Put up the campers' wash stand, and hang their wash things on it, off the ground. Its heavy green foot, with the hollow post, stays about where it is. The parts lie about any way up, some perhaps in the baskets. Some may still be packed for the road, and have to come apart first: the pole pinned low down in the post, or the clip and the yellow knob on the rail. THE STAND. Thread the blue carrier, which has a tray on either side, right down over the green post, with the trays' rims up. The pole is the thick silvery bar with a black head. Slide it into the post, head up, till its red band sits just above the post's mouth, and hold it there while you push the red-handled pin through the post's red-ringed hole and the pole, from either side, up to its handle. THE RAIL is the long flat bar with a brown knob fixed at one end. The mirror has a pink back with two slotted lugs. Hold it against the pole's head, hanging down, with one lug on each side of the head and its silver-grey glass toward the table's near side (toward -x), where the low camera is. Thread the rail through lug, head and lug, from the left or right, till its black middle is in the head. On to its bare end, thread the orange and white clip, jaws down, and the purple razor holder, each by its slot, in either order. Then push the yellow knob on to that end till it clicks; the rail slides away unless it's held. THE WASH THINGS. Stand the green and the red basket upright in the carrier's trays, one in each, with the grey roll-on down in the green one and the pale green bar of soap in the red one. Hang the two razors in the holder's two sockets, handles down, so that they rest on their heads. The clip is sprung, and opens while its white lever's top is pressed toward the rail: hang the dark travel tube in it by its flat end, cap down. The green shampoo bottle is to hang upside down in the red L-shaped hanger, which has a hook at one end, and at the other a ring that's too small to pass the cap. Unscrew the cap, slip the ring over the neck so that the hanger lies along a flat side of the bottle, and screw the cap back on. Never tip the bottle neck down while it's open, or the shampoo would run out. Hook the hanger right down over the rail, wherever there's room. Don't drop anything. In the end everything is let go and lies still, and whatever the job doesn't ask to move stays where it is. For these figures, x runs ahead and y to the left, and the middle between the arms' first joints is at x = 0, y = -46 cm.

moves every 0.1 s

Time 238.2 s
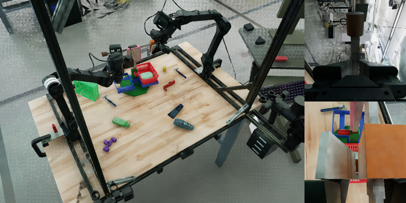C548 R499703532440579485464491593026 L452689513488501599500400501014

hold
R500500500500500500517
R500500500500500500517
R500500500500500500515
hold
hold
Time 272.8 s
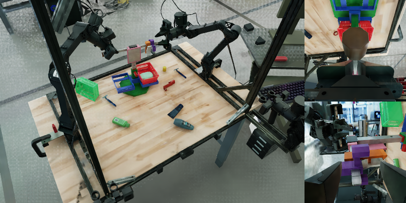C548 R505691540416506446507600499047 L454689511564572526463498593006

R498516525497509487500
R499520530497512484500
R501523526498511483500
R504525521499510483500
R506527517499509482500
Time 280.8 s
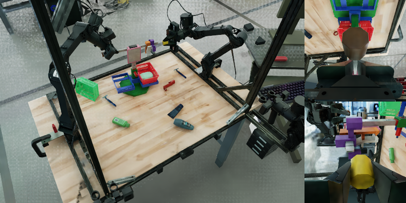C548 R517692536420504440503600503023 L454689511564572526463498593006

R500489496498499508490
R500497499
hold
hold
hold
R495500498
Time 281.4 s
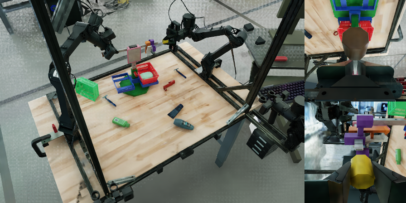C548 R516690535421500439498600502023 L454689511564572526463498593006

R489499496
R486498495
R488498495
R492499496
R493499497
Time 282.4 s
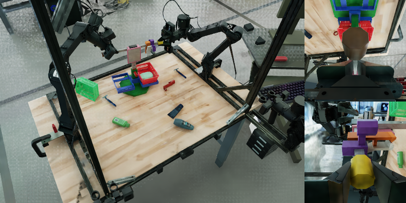C548 R509690532421500439499600502023 L454689511564572526463498593006

R495499498
R495499498
R497499499
hold
hold
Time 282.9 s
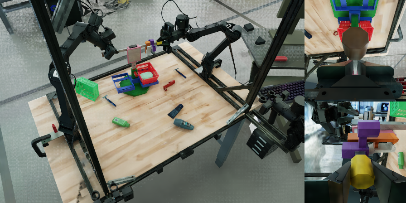C548 R507690531421500439499600502023 L454689511564572526463498593006

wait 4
R498500500
R496500499
R495499498
R495500498
R495500498 L501501500
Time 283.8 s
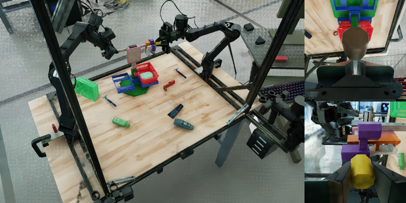C548 R505690531421500439499600502023 L454689511564572526463498593006

R496500498 L501500501
R496500499
R496500498 L501500501
R497499499 L503499500
R498500499 L503500500
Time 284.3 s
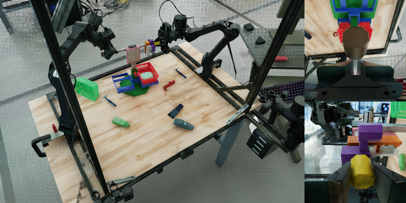C548 R504690530421500439498600502023 L453689511563573527463498593006

L503500500
L503500501
L503501500
L503500501
L503501501
L503500501
L503500500
L504500500
L503501501
L503500500
L504500500
L503500500
L503500501
L504501500
L503500500
L503501501
L504500500
R499500499500499501514 L504501500
R500500499500499501510 L503500501
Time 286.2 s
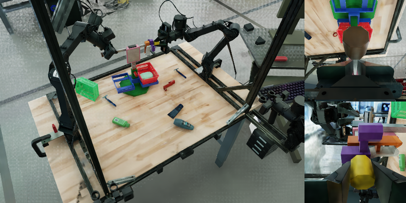C548 R503690530421500439498600502029 L454689511563573527463498593006

R500500499500500500508 L504500500
R500502500
hold
hold
R507501505
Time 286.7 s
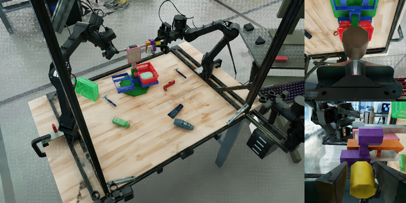C548 R504690531421500439498600502033 L455689512563573526464498593006

R513502509
R514502510
R508501505
R507501504
R507501504
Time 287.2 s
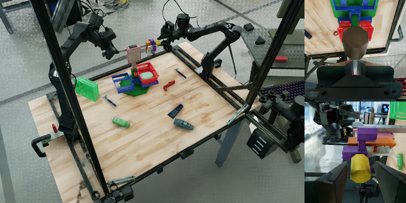C548 R508690534421499439497600503033 L455689512563573526464498593006

R507501506
R506501504
R505501503
R505500503
R504500503
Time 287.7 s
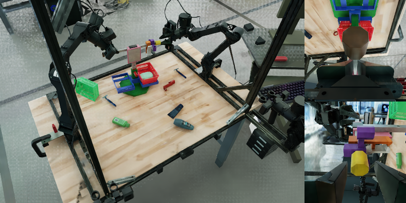C548 R511690536421499439497600502033 L455689512563573526464498593006

R504501502
R504501501
R502500501
hold
hold
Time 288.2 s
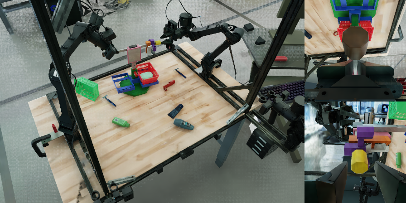C548 R512690537421499439497600502033 L455689512563573526464498593006

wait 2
R509501494505496498500 L499500500
R518502488509492497500 L497500499
R524502483513488497500 L498500499501500500515
R526502481515487496500 L499500500500500500515
R526503480516487496500 L492492496500500500512
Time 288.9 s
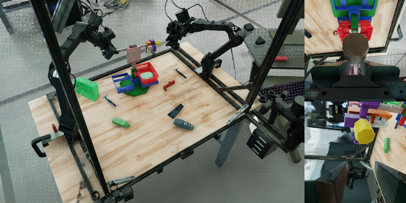C548 R522691531432516428501598521033 L454688511564572527463498593018

R524504480515487496500 L484484492
R518504483513488497505 L478480485501500502500
R514504485512490497505 L477481480501500504500
R511504488510492497500 L480484480501500504500
R510505488510492497500 L479492479501499505500
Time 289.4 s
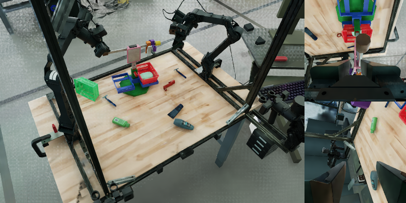C548 R530692524446533422501592539037 L445680504561574527463496593019

R509505488511491497500 L477498475502499506500
R508505488511491497500 L476501474502499506500
R507506489510492498500 L476507475502499506500
R506506488510492498500 L477514475501499506500
R506506488510492497500 L479517476501500506500
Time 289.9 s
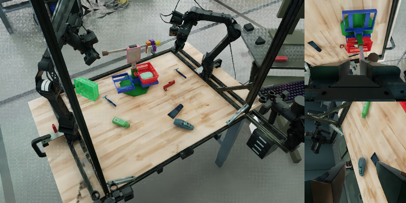C548 R534695517461551423497583556037 L432682490553579530463490592019

R506508486513490497505 L480520477501500505500
R506511484515488496505 L480524478501499505500
R503507489510492498500 L488516488501500503500
R502508489509492498500 L496506497
R502511485512489497500
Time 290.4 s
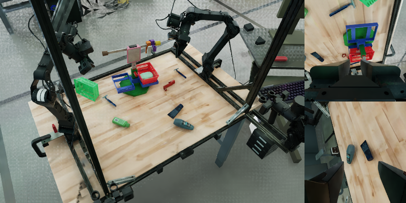C548 R536699512475565428491572568042 L426689483549581532463486592019

R502514481515487496500
R500516482516488496500
R499517481516487496505
R498518482516487496505
R498520481515487496505
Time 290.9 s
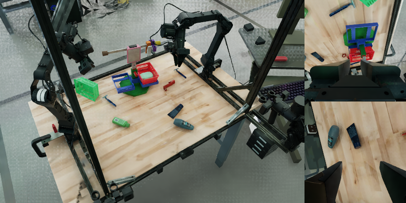C548 R537707503496584446477552582046 L426689483549581532464486592019

R497520481515487496500
R497522480516487496500
R497524479516487496500
R497526479516487497500
R497527479515487496500
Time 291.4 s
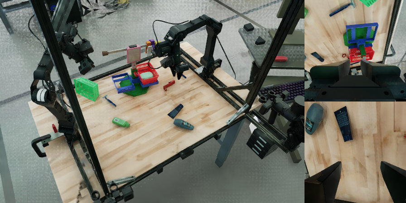C548 R535720492513596474458529586048 L426689483549581532464486592019

R499529479515488496500
R500529479515488496500
R500519486510492498500
R501519486509493498500
R502525483511491497500
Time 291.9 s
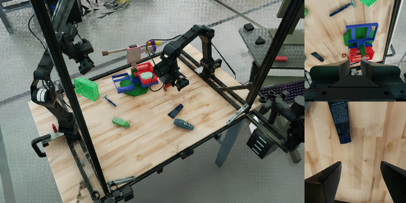C548 R535732483521598497445515582048 L426689483549581532464486592019

R502523484510491498500
R503522486509492498500
R504522486509493498500
R506523485509493498500
R504516489506495498500
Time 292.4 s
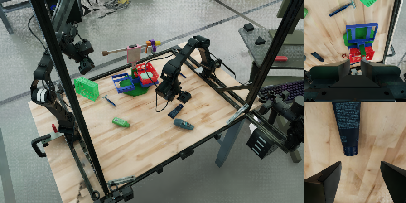C548 R537743475524596515434505575048 L426689483549581532464486592019

R502512492504496499500
R503511493504496499500
R503510494504497499500
R502507495503498500500
R501506496502498500500
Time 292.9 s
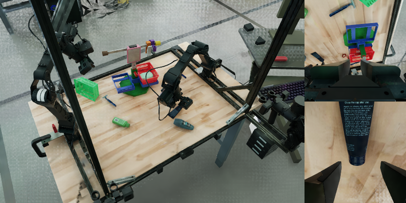C548 R539748472524594522431501572048 L426689483549581532464486592019

R501505497
R502504497501499500500
R501503498502499500500
R501504497502498499500
R501504497
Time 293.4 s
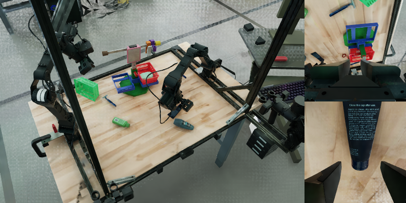C548 R539750471525594525429500571048 L426689483549581532464486592019

R501503498
hold
hold
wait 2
R502509504501500500500
R504517508502500499500
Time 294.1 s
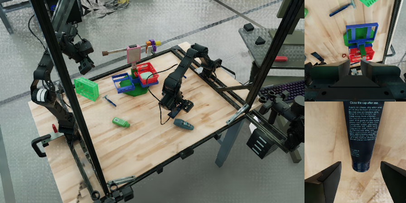C548 R540753472525593526429500570048 L426689483549581532464486592019

R507521509
R506519506
R504511504500500500460
R501503501500499500460
R500500500500499500464
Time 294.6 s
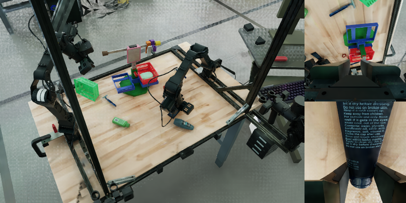C548 R542759474525593527429499570028 L426689483549581532464486592019

R500500499500500500473
R500500500500500500473
R500500500500500500473
R501488500
R501477501
R500471500
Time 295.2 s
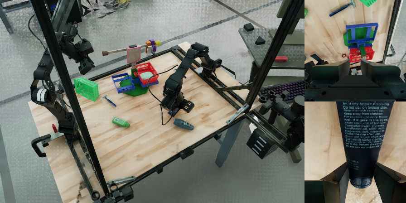C548 R542753474526593527429499570027 L426689483549581532464486592019

R501471500
R500482500
R501494500
hold
hold
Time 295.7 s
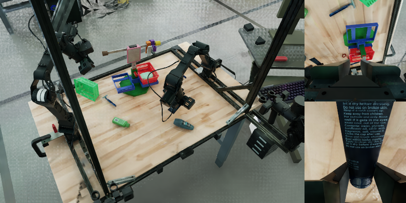C548 R542748474525593527429499570027 L426689483549581532464486592019

hold
hold
R503495506502505501490 L510490506500500498509
R506489511504510503490 L520481513500500496509
R504491509503508503490 L515485509500500497506
R503492507502507503490 L516486510500500497512
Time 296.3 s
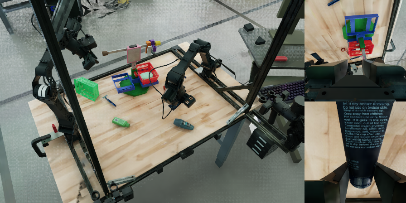C548 R544744477525593528436494576027 L432684487552579532463487592030

R504491508503509504490 L521482514500501496512
R505489509503512505490 L527478517501501494507
R503494506502508503490 L516487510500500496500
R503494506502507504490 L516489511500500497513
R503492507502509505490 L523486515500501495513
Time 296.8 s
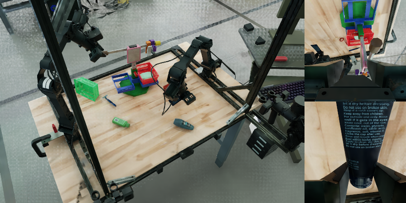C548 R545741480524593528446488584027 L440677493557576532463489592043

R504491508503512506490 L529483518501501494508
R503492508502512506490 L530486519500501494515
R504492508503512506490 L530489520500501494514
R504493507503512506490 L530491520500501493509
R503493507503512506490 L531494520501501493513
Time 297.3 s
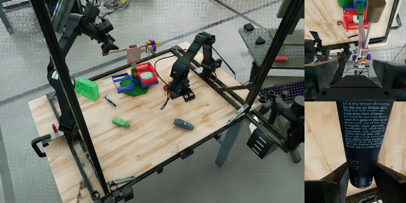C548 R548737484519594529469478592027 L457671504566569531464493593067

R504494507502512506490 L531497520501501493512
R503494506502511506490 L531498520501500494507
R503495506503512507490 L531502521500500494505
R502495506503512507490 L531505521500501493500
R503495507503512506490 L530507521500501493500
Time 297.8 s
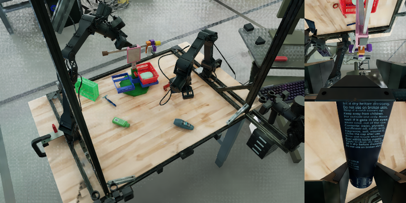C548 R550734487515594530491471595027 L472673514573561531464497593079

R502495506502511506490 L529510519500501494500
R502496506502512507490 L529512518501501494500
R502497506503512507490 L528513519501501494500
R502497506503513509490 L528515519500501494500
R501496506503515510490 L527517518500501495500
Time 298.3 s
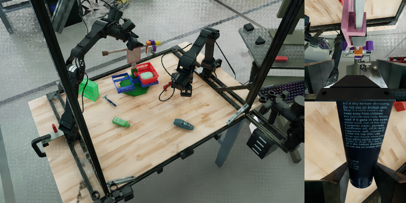C548 R551732490509594532515467593027 L487680524579553530465500594079

R500497504502510506490 L516511511500500497500
R499498504502510507490 L505504504
R498497506503513509490
R497497507504516512490
R496498507504516513490
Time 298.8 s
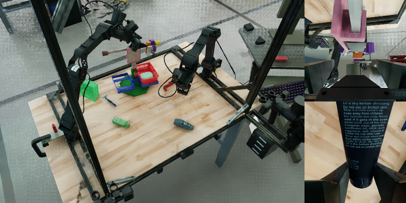C548 R551731492501593536541467585027 L490682525580552530465500594079

R494498508504515513490
R492498507504515513490
R489499508505514514490
R488499509505513515490
R486499510506512515490
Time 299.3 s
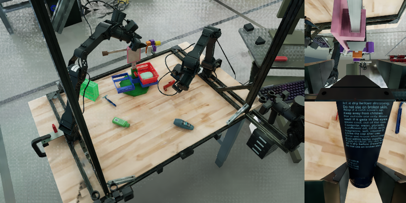C548 R546731496489589545567473569027 L489681525580552530465500594079

R483499510506511515490
R479499512507510516490
R477498514508509516490
R473498518510507516490
R470497519512506516490
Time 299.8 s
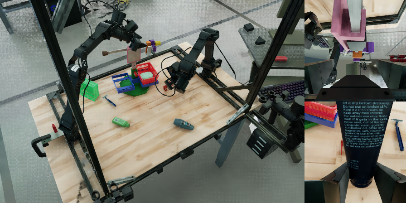C548 R535731503474576560582485555027 L489681525580552530465500594079

R470496522513504514490
R470496523513502512490
R479497517510501507490
R479496518511500506490
R476495522513499506490
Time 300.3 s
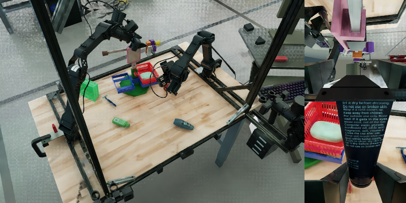C548 R522729513464557574586488550027 L489681525580552530465500594079

R478496521512499505490
R476499517509499506490
R472500517508499508490
R471501518508499508490
R472501517507500509490
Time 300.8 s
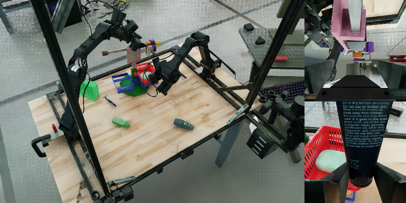C548 R508729522457540581586491550027 L489681525580552530465500594079

R473502515505501510490
R476502514504501510490
R481501510503500508490
R490501506502500504490
R492500506502500504490
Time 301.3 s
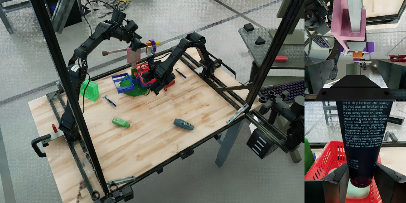C548 R499731528454530583587499549027 L489681525580552530465500594079

R492500506502501504490
R491499507502501504490
R493499506501501503490
R494499504501500503490
R495500504
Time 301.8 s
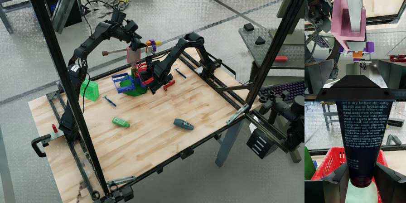C548 R496731531453526584588503548027 L489681525580552530465500594079

R496500503501501502490
R496499504
R496498503501500503490
R497499502
R498499501
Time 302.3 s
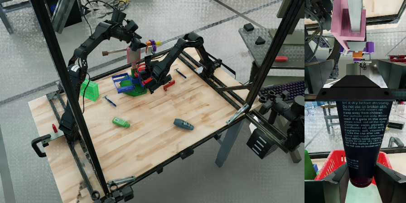C548 R494731532452523585588504548027 L489681525580552530465500594079

hold
hold
hold
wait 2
L504503501
L509506503
